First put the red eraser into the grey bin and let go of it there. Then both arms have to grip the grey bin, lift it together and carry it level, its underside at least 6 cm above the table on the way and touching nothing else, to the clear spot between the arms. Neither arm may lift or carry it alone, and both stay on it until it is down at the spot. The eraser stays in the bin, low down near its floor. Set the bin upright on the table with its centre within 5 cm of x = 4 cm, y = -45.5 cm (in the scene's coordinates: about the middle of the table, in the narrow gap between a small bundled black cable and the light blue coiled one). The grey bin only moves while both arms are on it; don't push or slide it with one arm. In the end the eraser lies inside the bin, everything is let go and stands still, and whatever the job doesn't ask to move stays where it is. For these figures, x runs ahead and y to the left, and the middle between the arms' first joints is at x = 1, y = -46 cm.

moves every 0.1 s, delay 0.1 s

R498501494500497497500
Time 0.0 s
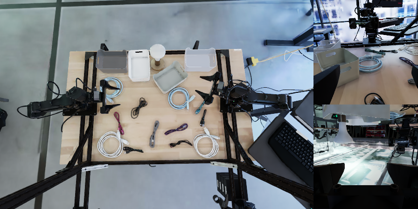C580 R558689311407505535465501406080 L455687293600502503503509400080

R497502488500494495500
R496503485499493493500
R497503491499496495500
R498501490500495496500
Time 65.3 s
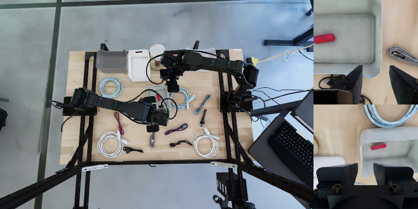C580 R516701316463592488512492401029 L500701271523597511512508401030

R502497499 L498497500
hold
hold
hold
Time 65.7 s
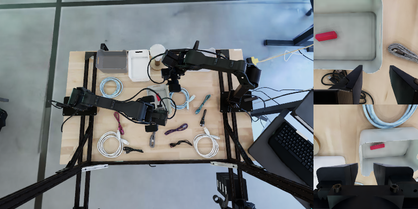C580 R517699316463592488512492401029 L499699271524597511512508401030

hold
hold
hold
hold
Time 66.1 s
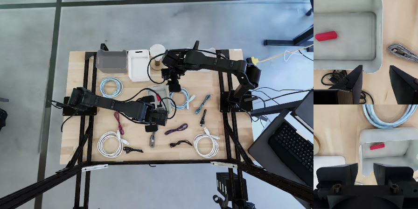C580 R517699316463592488512492401029 L499699271524597511512508401030

hold
hold
hold
hold
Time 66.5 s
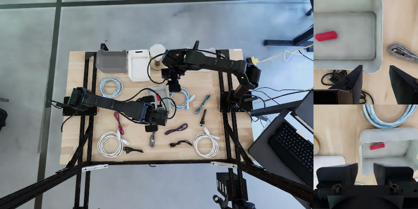C580 R517699316463592488512492401029 L499699271524597511512508401030

hold
hold
hold
hold
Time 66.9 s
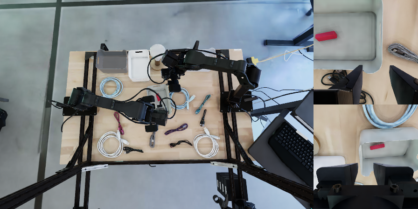C580 R517699316463592488512492401029 L499699271524597511512508401030

done
